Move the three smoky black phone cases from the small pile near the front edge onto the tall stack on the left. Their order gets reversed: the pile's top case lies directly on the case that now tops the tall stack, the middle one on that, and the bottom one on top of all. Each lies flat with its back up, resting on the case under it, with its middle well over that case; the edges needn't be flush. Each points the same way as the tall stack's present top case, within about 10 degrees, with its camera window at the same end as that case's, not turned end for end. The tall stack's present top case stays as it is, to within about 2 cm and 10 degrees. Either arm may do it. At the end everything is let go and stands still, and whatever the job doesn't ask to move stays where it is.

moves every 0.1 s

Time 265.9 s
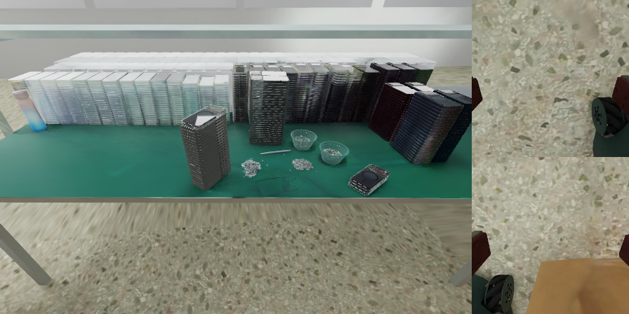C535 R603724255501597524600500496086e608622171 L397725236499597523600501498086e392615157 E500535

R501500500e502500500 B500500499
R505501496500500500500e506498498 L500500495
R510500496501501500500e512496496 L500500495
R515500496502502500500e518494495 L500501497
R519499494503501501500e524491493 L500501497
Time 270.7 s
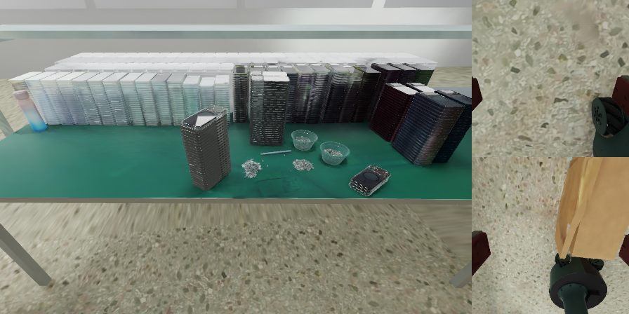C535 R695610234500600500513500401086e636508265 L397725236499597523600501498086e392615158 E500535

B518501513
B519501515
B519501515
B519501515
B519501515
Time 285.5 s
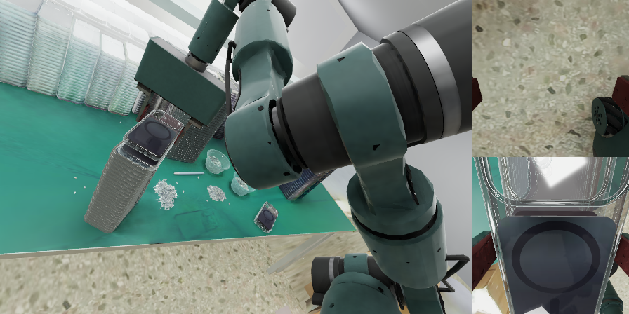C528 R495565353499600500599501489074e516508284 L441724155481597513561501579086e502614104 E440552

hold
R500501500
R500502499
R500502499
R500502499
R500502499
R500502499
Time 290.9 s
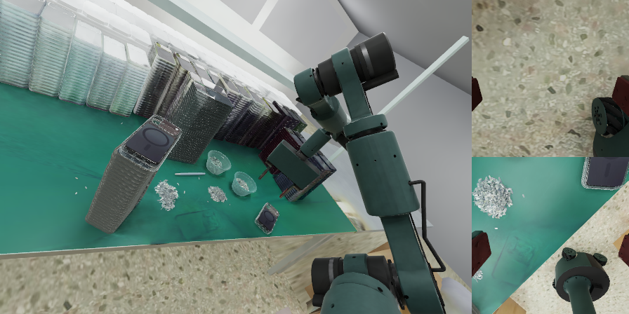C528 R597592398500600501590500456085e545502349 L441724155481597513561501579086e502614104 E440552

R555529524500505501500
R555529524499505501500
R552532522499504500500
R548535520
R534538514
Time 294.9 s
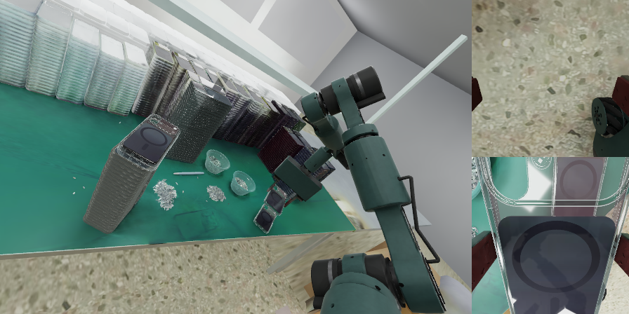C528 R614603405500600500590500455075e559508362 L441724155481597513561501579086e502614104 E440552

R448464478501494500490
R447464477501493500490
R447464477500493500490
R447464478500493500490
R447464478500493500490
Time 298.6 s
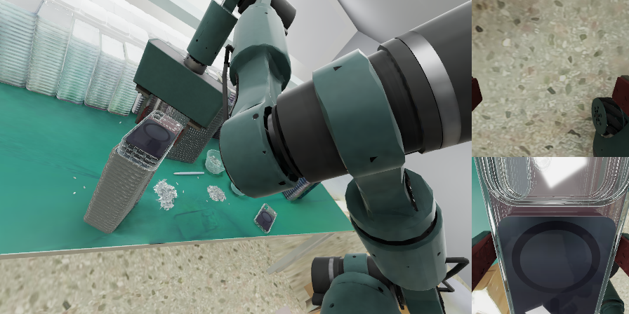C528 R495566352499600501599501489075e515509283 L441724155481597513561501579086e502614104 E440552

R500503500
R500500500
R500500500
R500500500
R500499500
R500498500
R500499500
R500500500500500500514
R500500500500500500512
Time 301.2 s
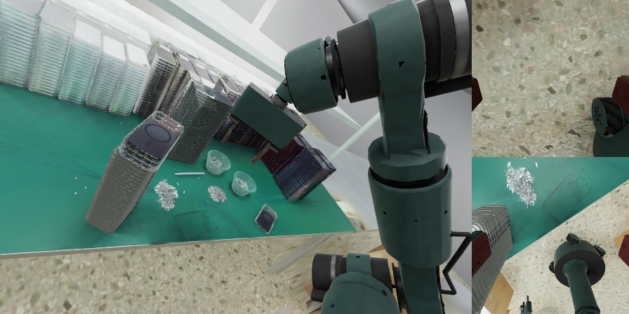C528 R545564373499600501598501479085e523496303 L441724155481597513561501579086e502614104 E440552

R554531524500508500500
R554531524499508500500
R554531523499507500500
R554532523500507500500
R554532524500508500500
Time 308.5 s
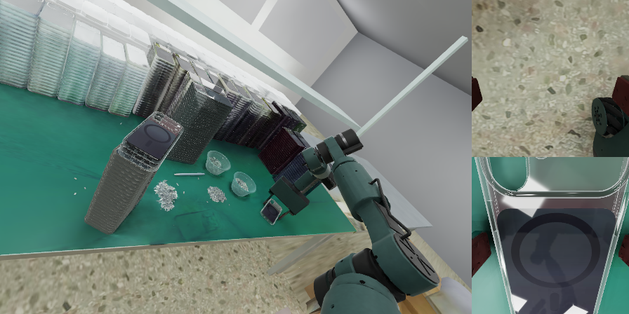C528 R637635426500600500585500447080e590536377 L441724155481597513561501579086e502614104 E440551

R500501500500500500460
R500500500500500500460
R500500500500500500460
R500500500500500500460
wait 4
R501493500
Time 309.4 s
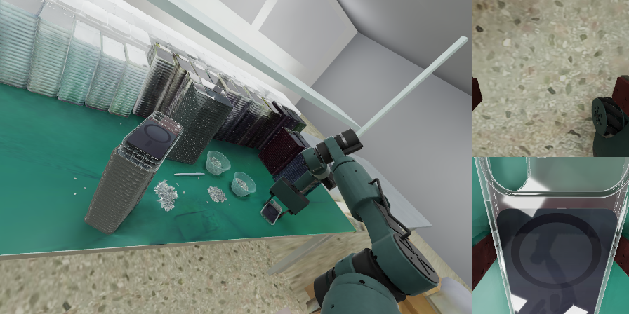C528 R637635426500600501585501447075e590536376 L441724155481597513561501579086e502614104 E440551

R501486500
R499474500
R496464499
R485454493
R475448488
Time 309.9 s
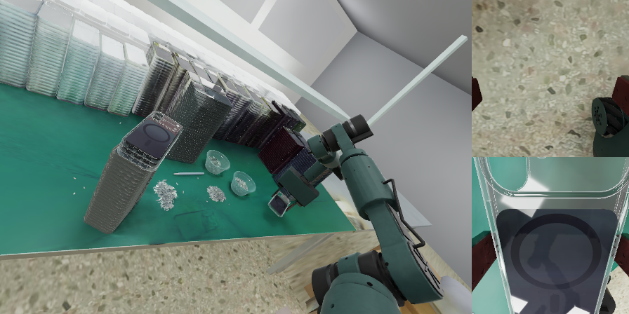C528 R634618424500600501584501446075e584525374 L441724155481597513561501579086e502614104 E440552

R461452483500497500490
R452459477500495500490
R448463475500494501490
R447465475501494500490
R447465474501494500490
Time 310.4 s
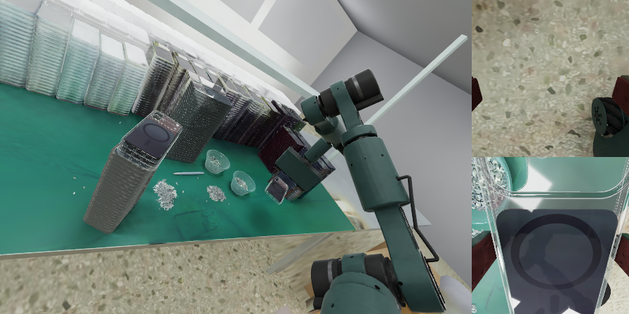C528 R612599413499600501588501453075e560509364 L441724155481597513561501579086e502614104 E440552

R447465474500493500490
R447465474500492500490
R447465473500492500490
R448466473500492500490
R448466474500492500490
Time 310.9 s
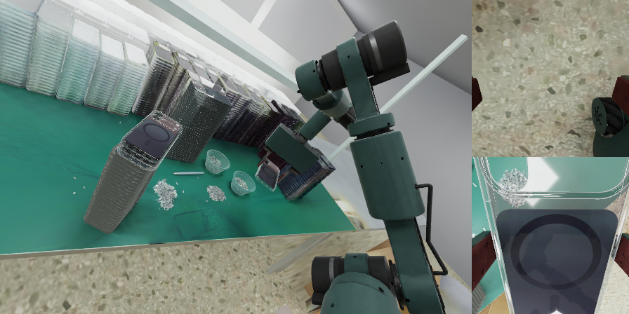C528 R585581398499600500594501465075e539498342 L441724155481597513561501579086e502614104 E440552

R448465473500492500490
R448465473501492500490
R448466473501492500490
R448466473500492500490
R447469472500492500490
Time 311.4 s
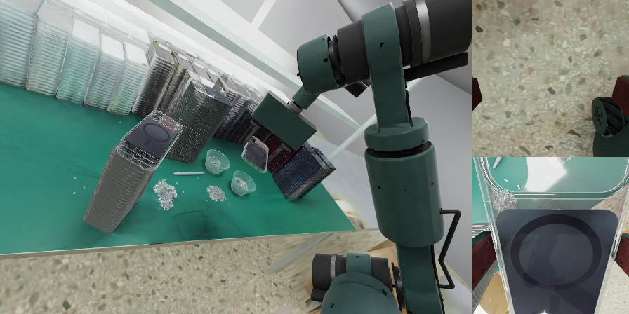C528 R555561382499600500598501480075e527493315 L441724155481597513561501579086e502614104 E440552

R445473471500493500490
R443479470500494499490
R442484470500494499490
R441491469500496500490
R441497468
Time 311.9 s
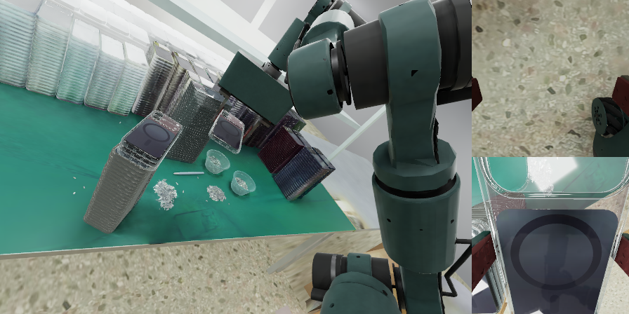C528 R524552367499600500599501487074e522497296 L441724155481597513561501579086e502614104 E440552

R443500469
R444502470
R451505474
R458509477
R470516484
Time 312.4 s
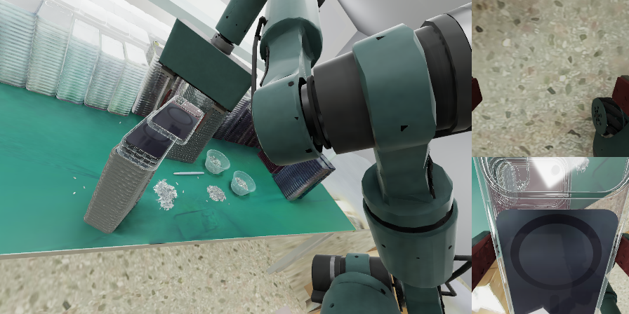C528 R498554353499600500599501488074e518503286 L441724155481597513561501579086e502614104 E440552

R480521489
R491519495
R497514498
R499507499
R499502500
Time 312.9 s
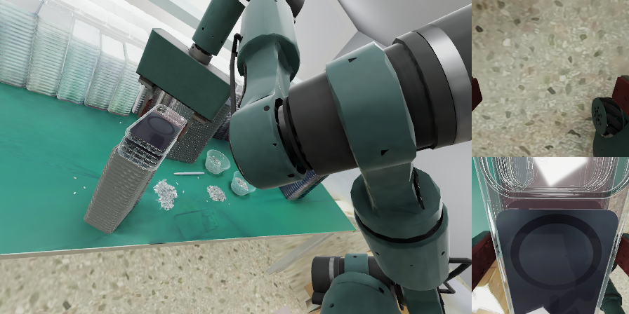C528 R495561351499600500599501488074e516507283 L441724155481597513561501579086e502614104 E440552

hold
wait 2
R500502500500499500490
R500502499
R500502499
R500503500501499500490
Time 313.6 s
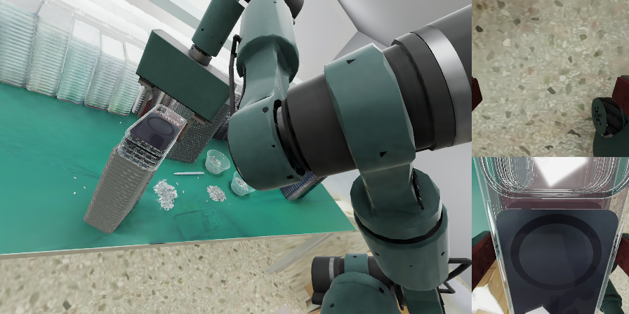C528 R495562351499600500599501489074e516507283 L441724155481597513561501579086e502614104 E440552

R500503500
R499502499
R500502500
R500502500
R500503500
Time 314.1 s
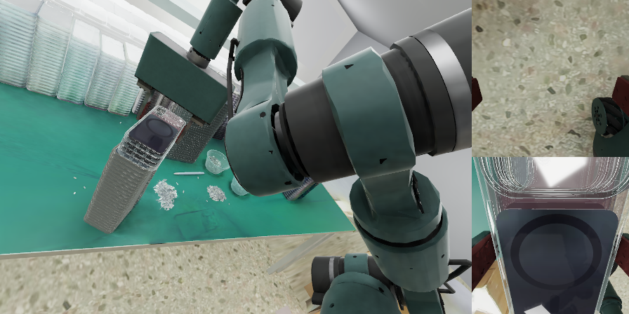C528 R495563351499600501599501489074e516508282 L441724155481597513561501579086e502614104 E440552

R500503500
R500502500
R500502500
R500500500
R500500500
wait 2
R500500500500500500514
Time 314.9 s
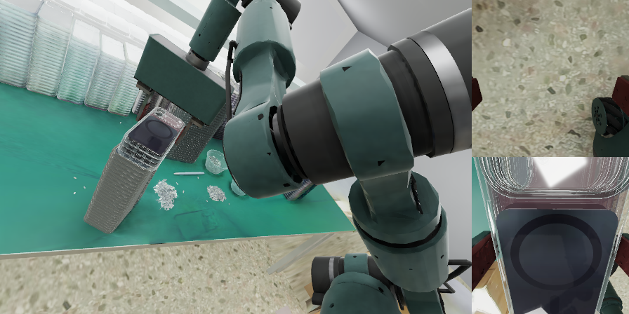C528 R495564351499600501599501489075e516508282 L441724155481597513561501579086e502614104 E440552

R500500500500500500512
R500500500500500500510
hold
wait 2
R500494500
R500488500
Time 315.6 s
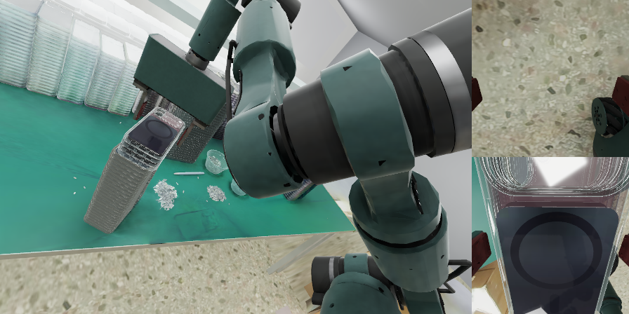C528 R494563350499600501600501490085e516507282 L441724155481597513561501579086e502614104 E440552

R502476500
R505467501
R524471505
R542478508
R545488509
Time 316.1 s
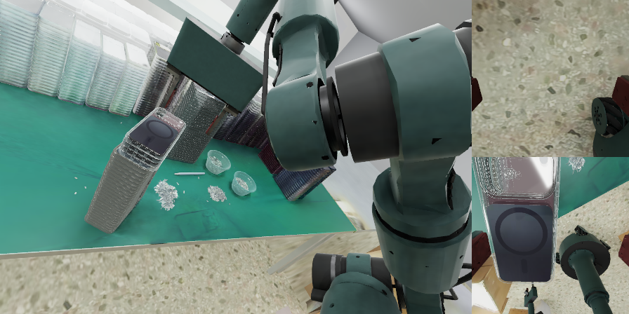C528 R506550352499600501600501491085e519501284 L441724155481597513561501579086e502614104 E440552

R543497508
R536500507
R529500506
R520500504
R514500502
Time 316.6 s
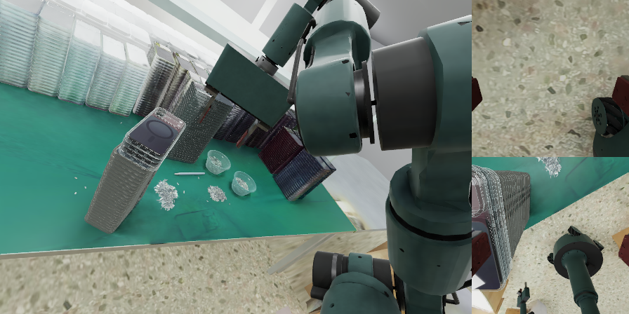C528 R521550355500600500600500490085e522498284 L441724155481597513561501579086e502614104 E440552

R507500501
hold
hold
hold
hold
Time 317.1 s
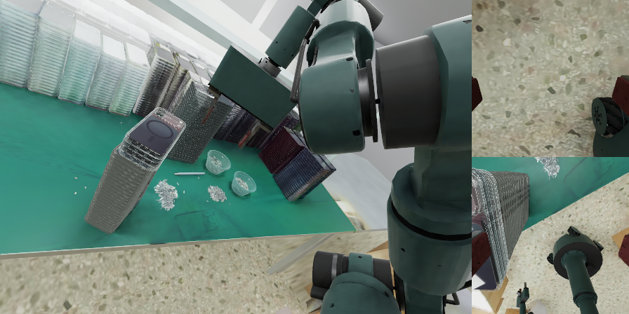C528 R523550355499600500600501491085e522497284 L441724155481597513561501579086e502614104 E440552

hold
hold
hold
hold
hold
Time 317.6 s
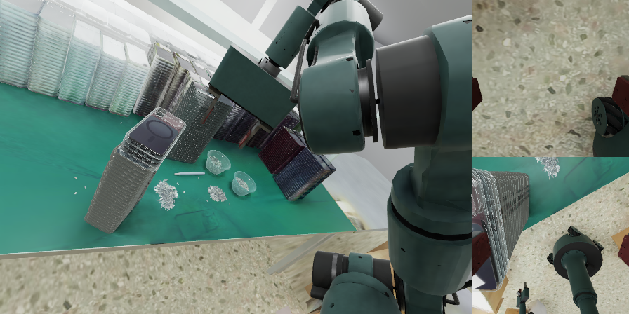C528 R523550355499600500600501491085e522497284 L441724155481597513561501579086e502614104 E440552

hold
hold
hold
hold
hold
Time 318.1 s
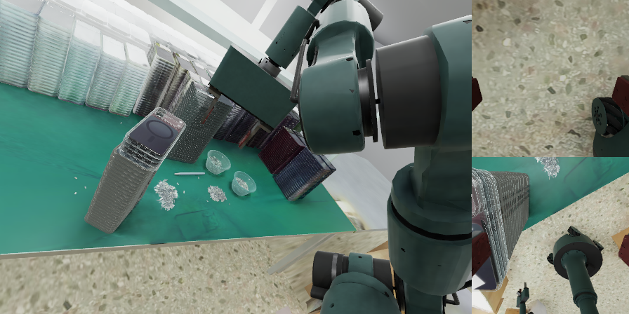C528 R523550355499600500600501491085e522497284 L441724155481597513561501579086e502614104 E440552

done
